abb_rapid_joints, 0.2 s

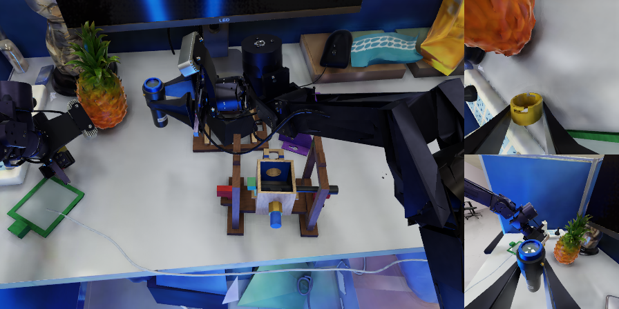R joints 16 132 95 29 -58 -8, 530 -3 181, 27 96 -9, 96 -27 -1, 31. L joints -10 139 113 -27 -2 62, 603 219 26, 56 -6 -83, -78 -37 -50, 43. Camera 71 -12 607, 59 -15 -80, -25 -97 0
T_ROB_R: MoveAbsJ [15.6,131.8,94.8,29.2,-58.5,-8.5], vmax, fine, tool0;
T_ROB_R: g_MoveTo 30.8;
T_ROB_L: MoveAbsJ [-10.1,138.7,112.8,-26.9,-2.5,62.0], vmax, fine, tool0;
T_ROB_L: g_MoveTo 43.3;

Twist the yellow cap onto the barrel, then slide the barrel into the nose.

T_ROB_R: MoveAbsJ [16.0,131.1,94.1,29.8,-57.8,-8.0], vmax, fine, tool0;
T_ROB_R: g_MoveTo 0.0;
T_ROB_L: MoveAbsJ [-10.0,138.4,113.0,-27.2,-2.6,61.5], vmax, fine, tool0;
T_ROB_L: g_MoveTo 0.0;
